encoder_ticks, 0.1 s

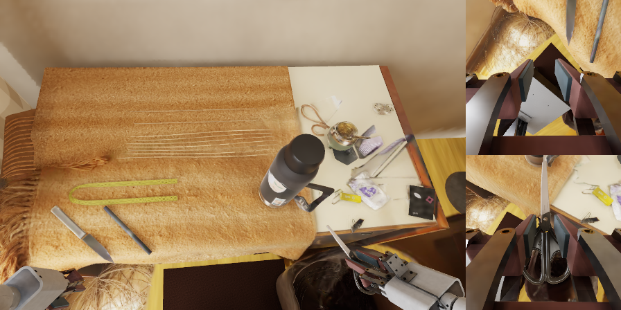R joints 122 -67 -96 -113 40 111 -5, 463 -288 132, 42 23 -88, 49 -87 0, 23. L joints -116 -94 114 -118 -12 143 -77, 446 309 151, 0 0 -100, 70 -72 0, 29. Camera 448 50 779, 40 -11 -91, -8 -99 9
3434,1288,957,760,2505,3307,1988,23,724,979,3341,705,1910,3673,1174,29

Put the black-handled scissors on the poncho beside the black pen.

3501,1230,858,870,2502,3223,1925,0,724,979,3341,705,1910,3673,1174,30
